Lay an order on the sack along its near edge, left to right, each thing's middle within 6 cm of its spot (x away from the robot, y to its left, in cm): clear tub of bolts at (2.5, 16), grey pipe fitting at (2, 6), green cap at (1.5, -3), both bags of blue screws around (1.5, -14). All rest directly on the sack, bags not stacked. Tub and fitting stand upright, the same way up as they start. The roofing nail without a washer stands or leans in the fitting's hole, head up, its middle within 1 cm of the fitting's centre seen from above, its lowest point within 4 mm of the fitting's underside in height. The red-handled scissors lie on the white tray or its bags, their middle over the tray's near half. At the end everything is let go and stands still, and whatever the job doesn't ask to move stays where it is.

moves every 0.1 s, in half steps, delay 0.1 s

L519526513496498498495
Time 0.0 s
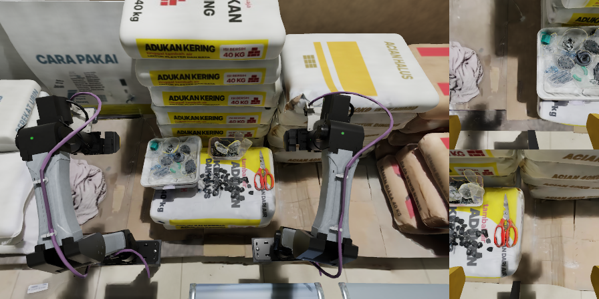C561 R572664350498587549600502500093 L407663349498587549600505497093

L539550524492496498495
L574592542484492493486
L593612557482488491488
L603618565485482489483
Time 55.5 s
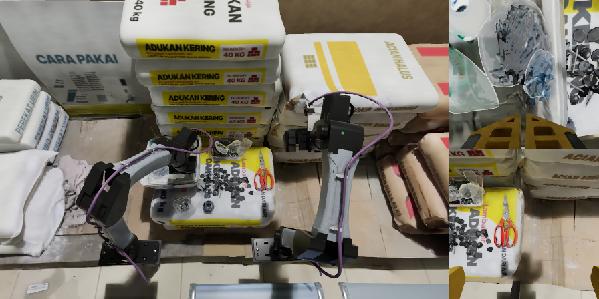C561 R572664350499587549600502500093 L467729357513598516598490484000

L510474508506498490500
L510474508506498490500
L510474508506498490500
L510474508506498490500
L510474508508498490500
L510474508508498490500
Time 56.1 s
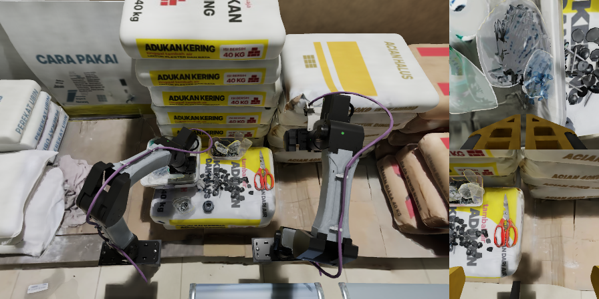C561 R572664350499587549600502500093 L468728357514598516598489484000

L508478508506500492500
L504488506
L504492504
L504492504
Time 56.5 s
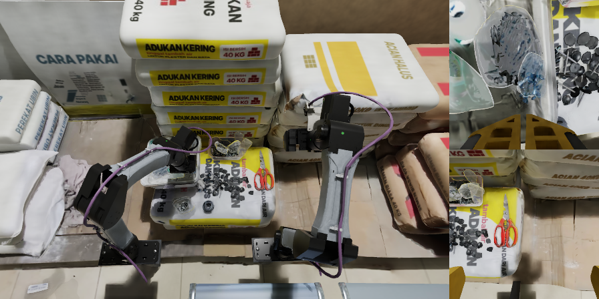C561 R572664350499587549600502500093 L468726357516597518598487484000

L504492502
L504492504
L504492504
L504492504
L504492504
L504492504
L502492504
L502492504
L502492504
L506510506511502489527
L509530510519504477527
L513550511515502481516
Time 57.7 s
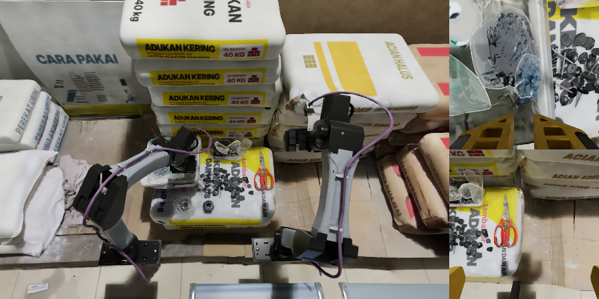C561 R572664350499587549600502500093 L469727357519596519597484484018

L519556521511502489500
L527538529508502492500
L521540521
L510538506
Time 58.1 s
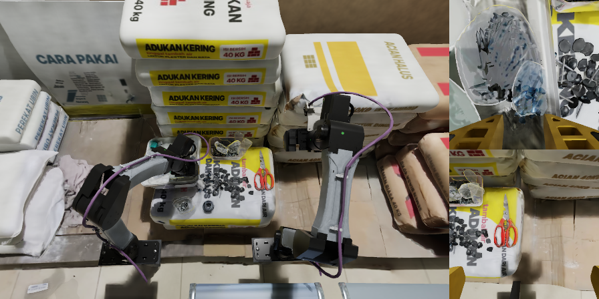C561 R572664350499587549600502500093 L470733358525594524596479483027

L506536502498500502500
L502532496
L502532494494500504500
L500532494494500504500
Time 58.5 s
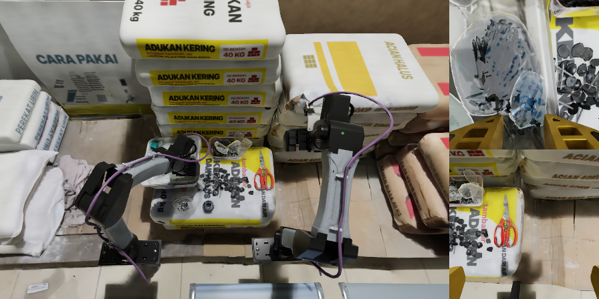C561 R572664350499587549600502500093 L471734359526593525596478483027

L500532494494500504500
L500532494494500504500
L500532494494500504500
L500532494494500504500
L500528492494500504500
L504522490494502502500
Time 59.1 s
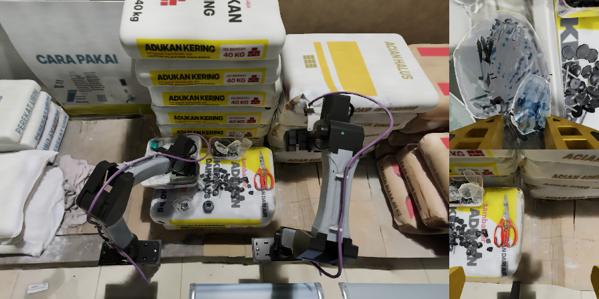C561 R572664350499587549600502500093 L470736360524594525597479484026

L506518490
L506518490
L506518490
L506518490
L508518490
L508518490
L506518490
L506518490494502500495
L506518490494502500495
L506516490494502500494
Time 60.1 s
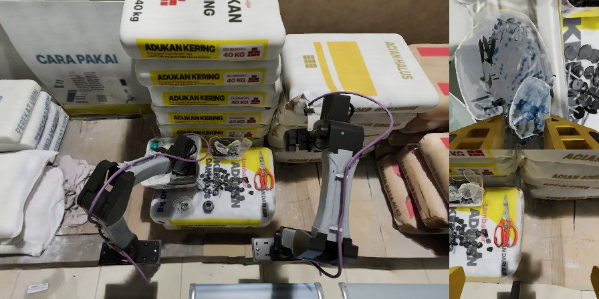C561 R572664350499587549600502500093 L470736360524594525597480484025

L508512490496502500494
L508512490496502500494
L506510490496502500494
L506510490496504500495
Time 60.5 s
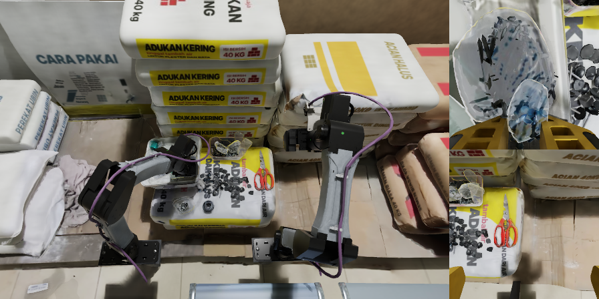C561 R572664350499587549600502500093 L470737360524594525597480485018

L506510490496504500495
L506510490496504500507
L506510490
L506510490
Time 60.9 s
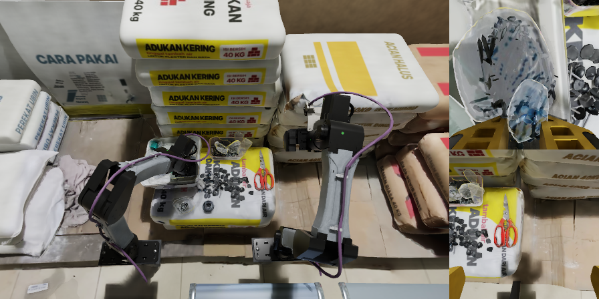C561 R572664350499587549600502500093 L470737360524594525597480485018

L506510490
L506510490
L506510490
L506510490
L506510490
L498494498498500500500
L490476505502496500500
L490468503
L490458503
L488454503
L488450501
L494456500502498500500
L500464498502502498500
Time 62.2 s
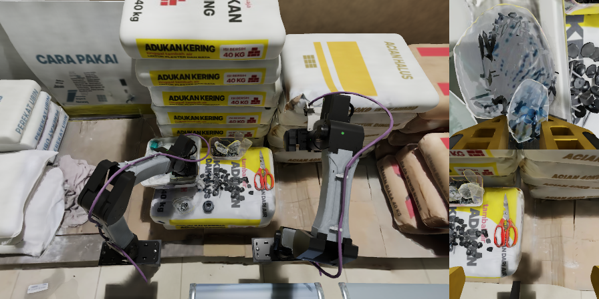C561 R572664350499587549600502500093 L469737359523594524597480485018

L500464504
L500464504
L500464506
L500464506
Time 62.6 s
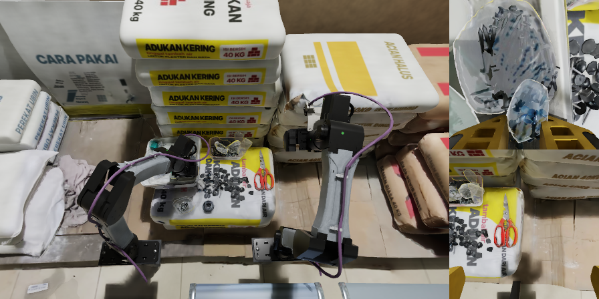C561 R572664350499587549600502500093 L470737358523595523597480485018

L500466506
L500464506
L498464506
L498464506
L498466506
L498466506
L498464506
L498464506
L498464506
L498466506
L498464506
L500466508
L500468508
L500468508
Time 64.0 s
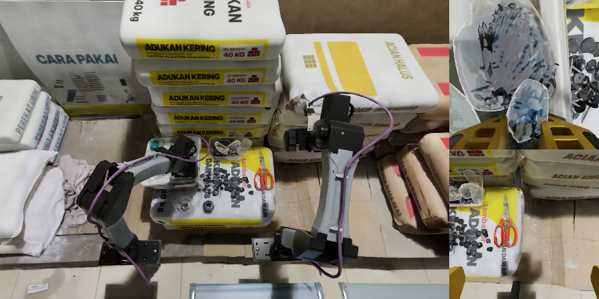C561 R572664350499587549600502500093 L469736358524595522597480485018

L500468510
L500468510
L500468510
L500468510
L500468510
L500472510
L500482508
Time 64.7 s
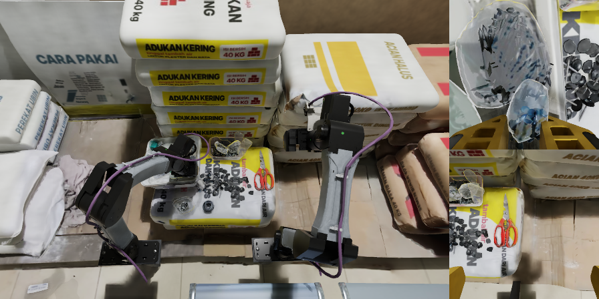C561 R572664350499587549600502500093 L470734358524594523597479485018

L496494502
L496500500
L496500500
L496500502
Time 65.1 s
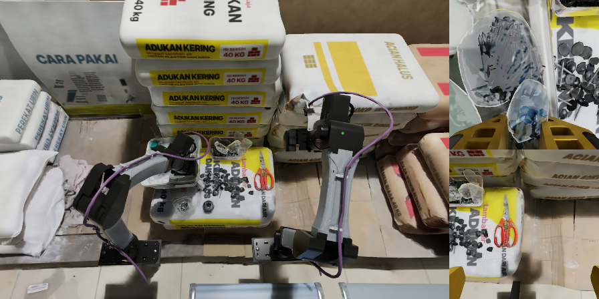C561 R572664350499587549600502500093 L470732359525594524596479484018

L496500504
L496500504
L492466506502498502500
L488432507
L518428493500514508500
L547444476495532514500
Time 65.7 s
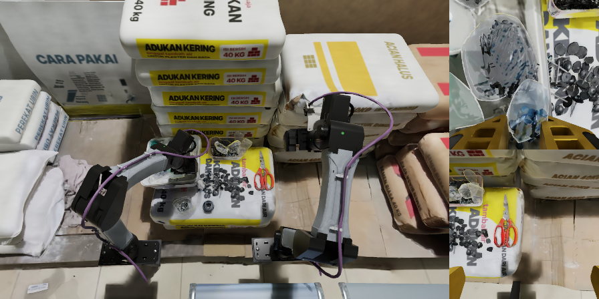C561 R572664350499587549600502500093 L470727359525594525596478484018

L576484454491550522500
L593518437487562529500
L592550430486568535500
L583562432488570539500
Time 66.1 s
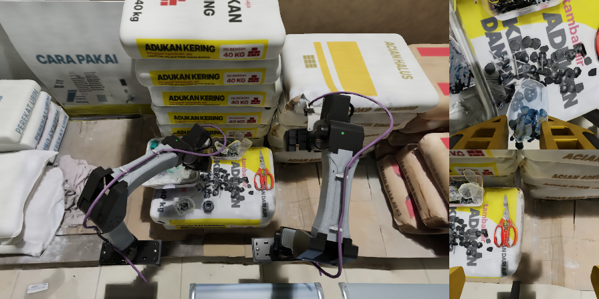C561 R572664350499587549600502500093 L488717355528594519590482460018

L583564436492568536500
L591564446497564530500
L593572451499560528500
L590578452501556528500
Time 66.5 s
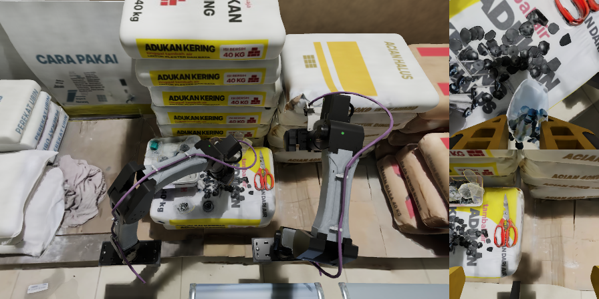C561 R572664350499587549600502500093 L509722345524597507571488430018

L586586452501550526500
L582592456503546526500
L578598460503538524500
L574602464505532524500
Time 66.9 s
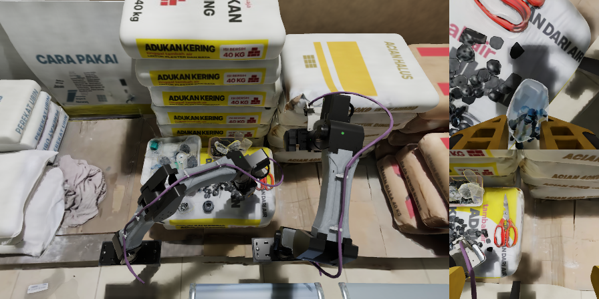C561 R572664350499587549600502500093 L530730336520598502550492414018

L564610467505528524500
L556614471505524522500
L539616486505516516500
L524616501508508508500
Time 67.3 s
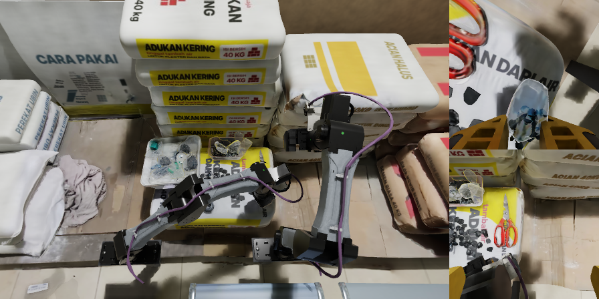C561 R572664350499587549600502500093 L547741329518598501536494407018

L498606508505502510500
L490596509506500508500
L483588511505500510500
L476588509503500512500
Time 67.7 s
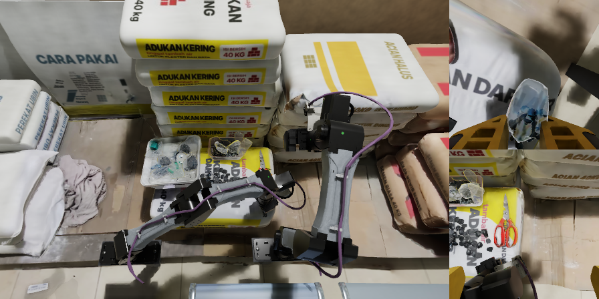C561 R572664350499587549600502500093 L550748327518598501534495406018

L476584509503500514500
L474584507503500514500
L476580507503500514500
L476574507503500512500
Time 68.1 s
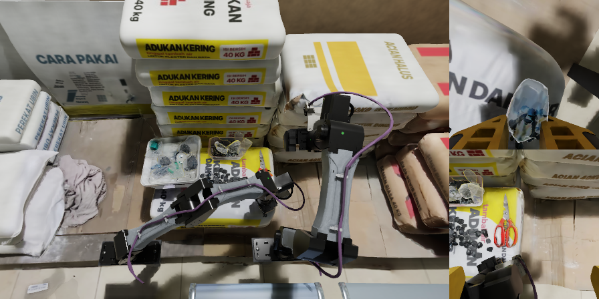C561 R572664350499587549600502500093 L550751327517599501534495406018

L476570507503500512500
L476568507503500512500
L476566507503500512500
L476566509503500512500
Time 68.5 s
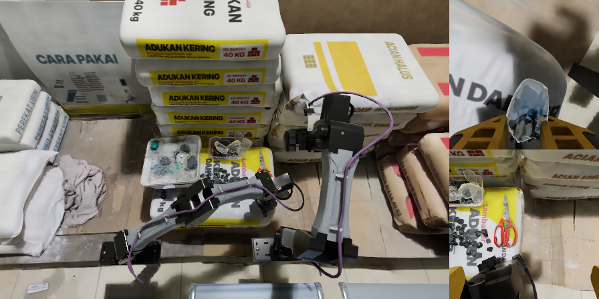C561 R572664350499587549600502500093 L550752327517599501534495406018

L476564507503500512500
L476564507503500512500
L476564507503500514500
L476564507503500514500
L476564507503500514500
L476564507503500512500
L476562507503500512500
L478556507503500512500
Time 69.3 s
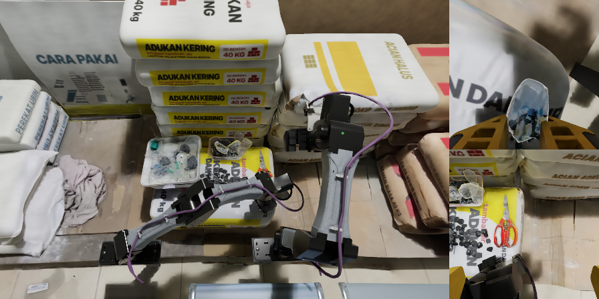C561 R572664350499587549600502500093 L550753327517599501534495406018

L482548507503500510500
L484544507504500508500
L484542507504500508500
L486542505502500508500
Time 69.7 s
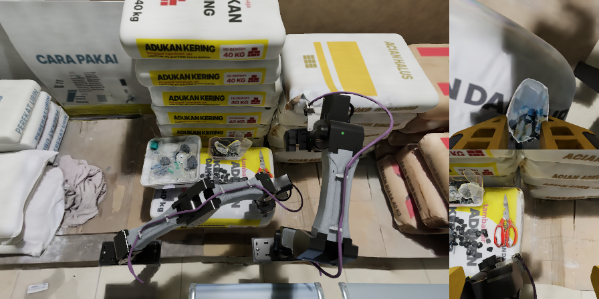C561 R572664350499587549600502500093 L549755327515599501534496406018

L486540505502500508500
L486540505502500508500
L486540505502500508500
L486540505502500508500
L486540505502500508500
L486540505502500508500
L486540505502500508500
L486538505502500506516
L486538505502500506516
L484538507502498508511
L481540511504498508500
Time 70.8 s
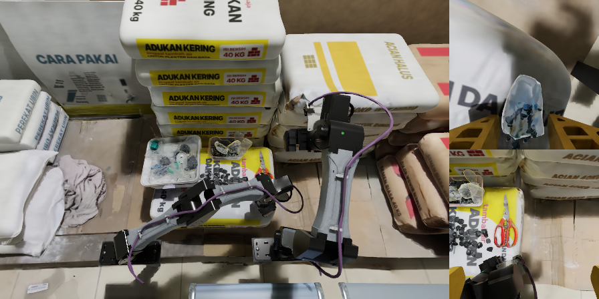C561 R572664350499587549600502500093 L550755326515599501533496406033

L481538513504498508500
L481538513504498508500
L481500513506498508500
L483458511506502506500
L471410521506500506500
L463360526
L424346540500506500500
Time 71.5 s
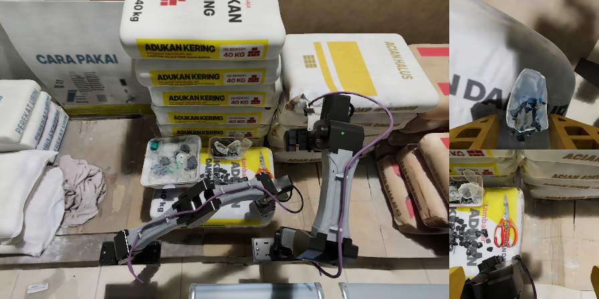C561 R572664350499587549600502500093 L548753327512599502532498405034

L391338549498512496500
L353358555498518496500
L335390554498524500500
L326420541494530504500
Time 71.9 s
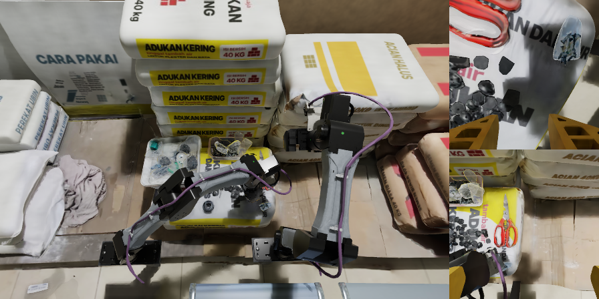C561 R572664350499587549600502500093 L531734337511599503529499404034

L326432531490534505500
L330436530490536503500
L330438530490536500500
L328448530492536500500
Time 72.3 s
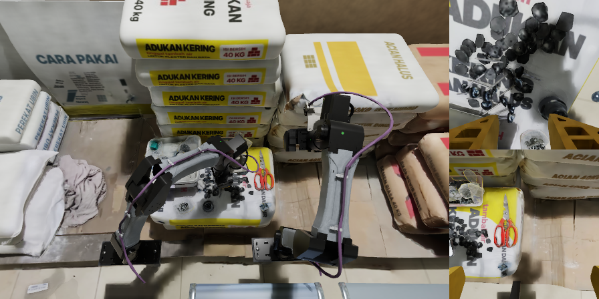C561 R572664350499587549600502500093 L504727347507600500519499402034

L324458529492538502500
L332472532494540502500
L338482534496540502500
L338486532496540502500
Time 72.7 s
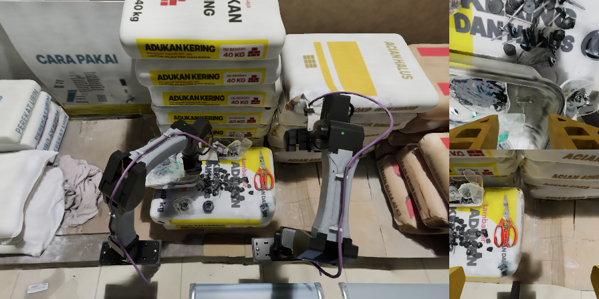C561 R572664350499587549600502500093 L477724357505600498507498400034

L334486532496542504500
L330488530498542504500
L331492526496542506500
L369526510496536506500
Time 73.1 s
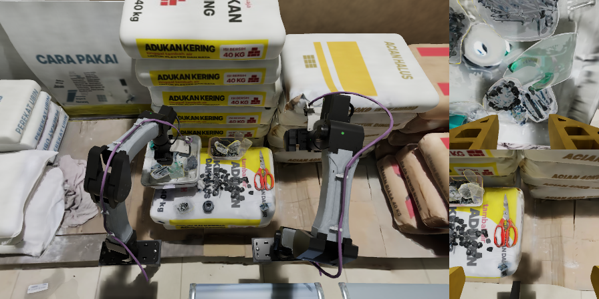C561 R572664350499587549600502500093 L450725367504600498494498400034

L410560500494532506500
L459580488492524504500
L489588483492518502500
L497556490498510500500
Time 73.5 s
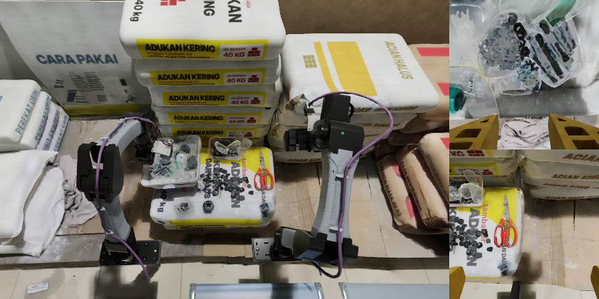C561 R572664350499587549600502500093 L435732368501600495483495402034

L500526496502506498500
L500506498
L500504492
L501504486
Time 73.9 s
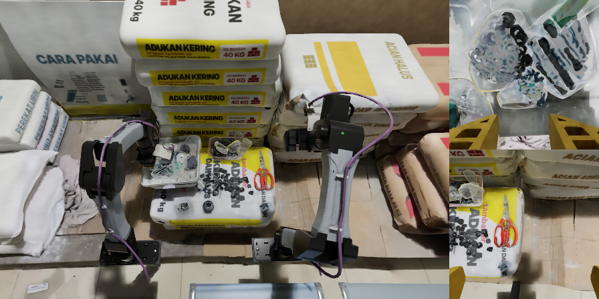C561 R572664350499587549600502500093 L435737369501600496480497402034

L501504484
L501504482
L501504482
L501502484
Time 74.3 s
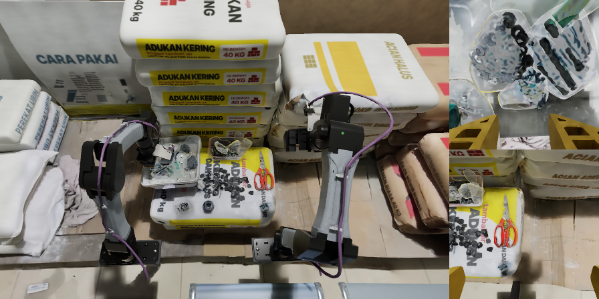C561 R572664350499587549600502500093 L435737369501600496479497402034

L501500488
L501500488
L501500488
L501500488
L503500488
L503498488
L502496492
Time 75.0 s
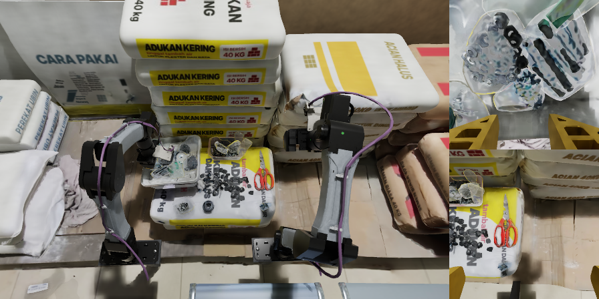C561 R572664350499587549600502500093 L435738368501600495479496402034

L500496494
L500496494
L502496494
L502496494
L502494496
L502494496
L502494496
L502494496
L502494496
L508512494
L516530493498496498500
L514538501502496498500
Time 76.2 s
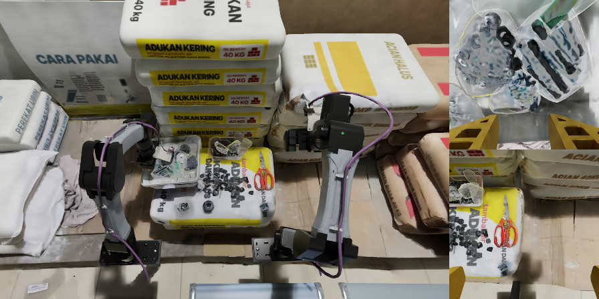C561 R572664350499587549600502500093 L435739366501600494479494402034

L514542509504496496500
L512542509
L508540504
L508534502
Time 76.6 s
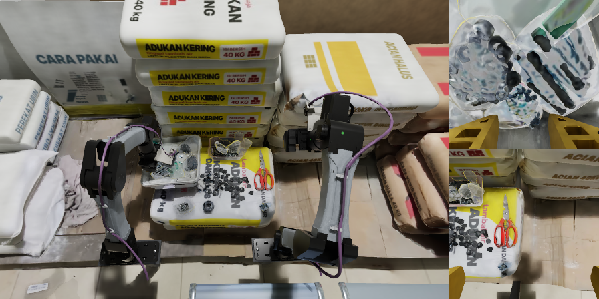C561 R572664350499587549600502500093 L435743366501600496478496402034

L508528500498496498500
L508522498
L508520496496496498500
L502516498
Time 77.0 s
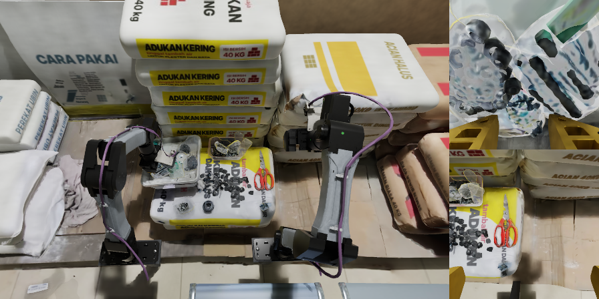C561 R572664350499587549600502500093 L436745366501600496478497402034

L496514500496498500500
L496514500496498500495
L498514500496498500495
L500514498496498500494
L500512500498498500494
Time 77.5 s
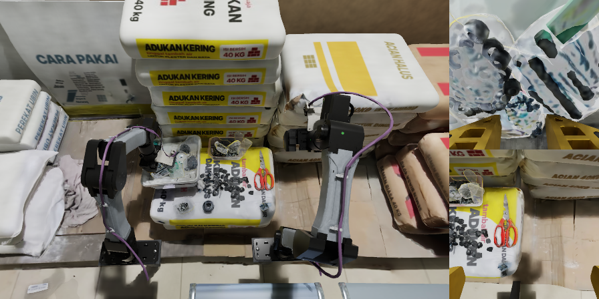C561 R572664350499587549600502500093 L435745366501600496478496402029

L500512500498498500494
L500512500498498500494
L500512500498498500494
L500512500496498500494
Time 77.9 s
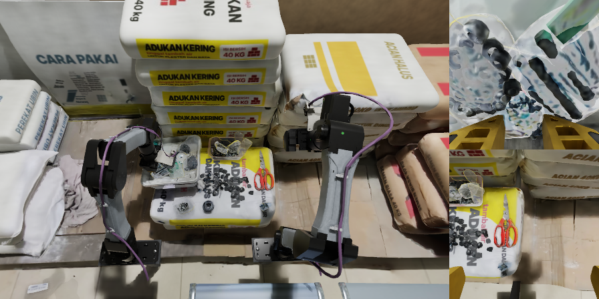C561 R572664350499587549600502500093 L436745366501600496478496402024

L500512500498498500495
L500512500498500500507
L500510500
L500510500
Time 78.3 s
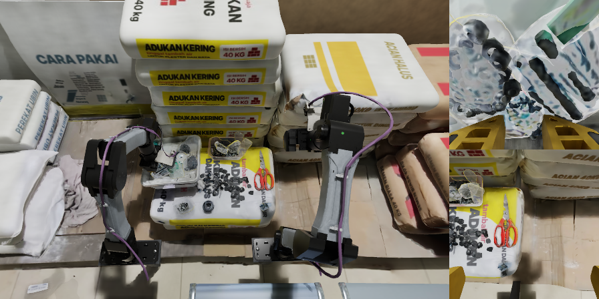C561 R572664350499587549600502500093 L436746366501600496478496402024

L500510500
L500510500
L500510500
L500510500
L500510500
L500510500
L504486500500500500500
L508460500504500498500
L508452504
L504442508
L502440508
L502440508506500498500
L498462500502500500500
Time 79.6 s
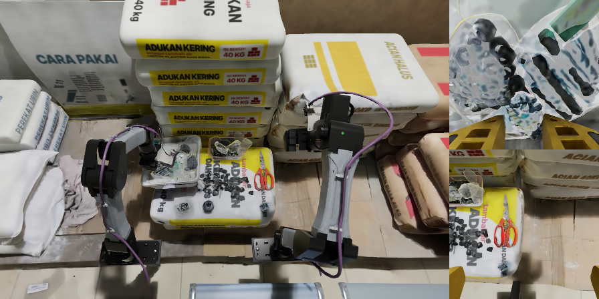C561 R572664350499587549600502500093 L436744367501600496478496402024

L494478494500500500500
L496478496
L498478496
L498478496
L498478496
L498478496
L498478496
L498478496
L498480498
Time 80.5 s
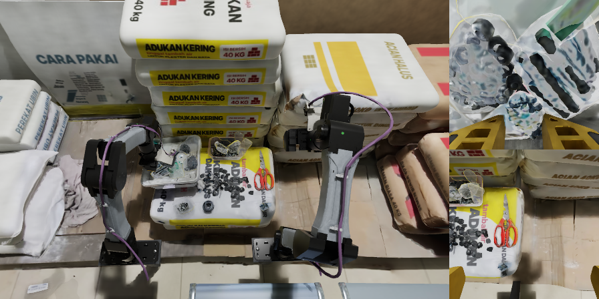C561 R572664350499587549600502500093 L436744367501600495478496402024

L498486500
L498494502
hold
hold
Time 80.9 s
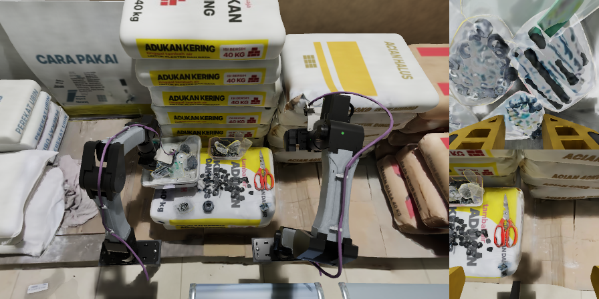C561 R572664350499587549600502500093 L435741366501600496478496403024

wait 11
L506456504504500498500
L510414506506500498500
L528382495506498498500
L547368478504494498500
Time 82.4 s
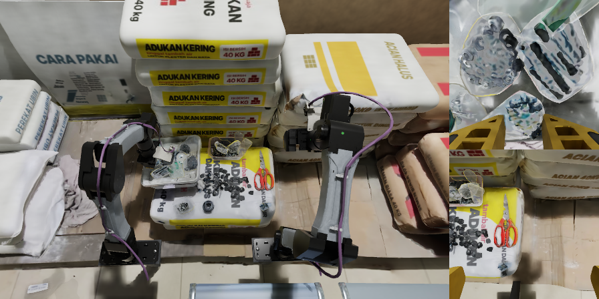C561 R572664350499587549600502500093 L435736368501600498478498402023

L581394448498490498500
L612428425490488498500
L628458414488486499500
L632468418492480502500
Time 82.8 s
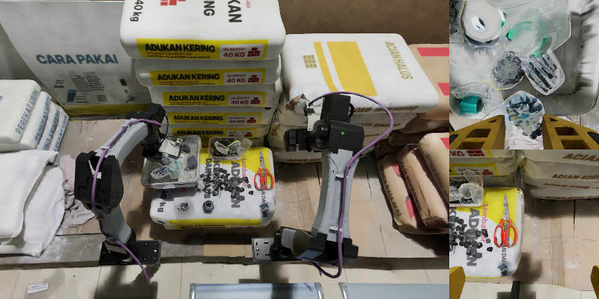C561 R572664350499587549600502500093 L445719365502600503478503403023

L632486422494476506500
L632498426496474508500
L630504428498462510500
L626508430499452512500
